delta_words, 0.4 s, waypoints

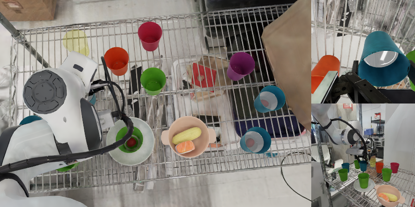R -203 754 230, -9 95 29, -95 1 -31, 75. Camera 855, 0 97 26, 100 0 0

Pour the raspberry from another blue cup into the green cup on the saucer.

R down 29 tipaway 0 close 41
